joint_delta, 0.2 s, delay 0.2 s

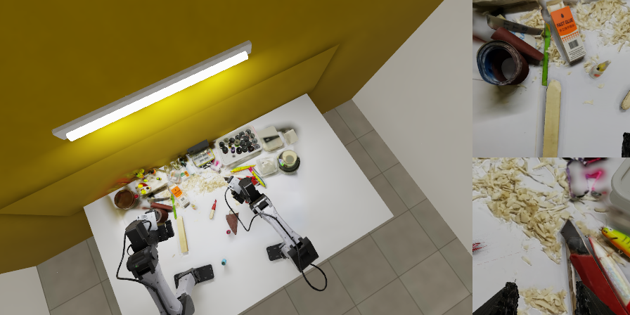R joints 22 88 63 -26 -12 -15, 369 -69 143, 50 40 -77, 64 -77 1, 37. L joints 12 78 98 -84 7 10, 277 288 297, 44 -4 -90, 0 -100 4, 94. Camera 205 -34 1314, 26 -7 -96, -27 -96 0

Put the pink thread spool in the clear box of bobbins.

R567392436452517521499
